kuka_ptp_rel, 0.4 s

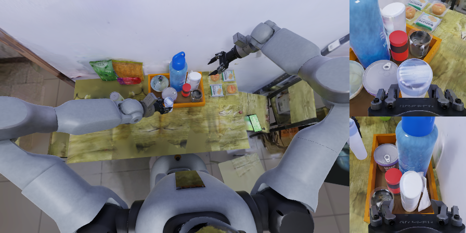R joints -140 -59 66 56 76 6 -63, 613 -205 233, 5 57 -82, 100 -8 0, 69. L joints 135 49 -63 -115 -98 7 -7, 446 38 163, 34 -54 -77, -84 -54 0, 49. Camera 160 34 957, 25 -3 -97, -8 -100 1

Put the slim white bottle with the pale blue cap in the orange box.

R: GRIP(69.2)
L: PTP_REL {A1 2.50, A2 7.16, A3 -4.35, A4 5.17, A5 -2.74, A6 1.37, A7 1.77}
L: GRIP(43.6)
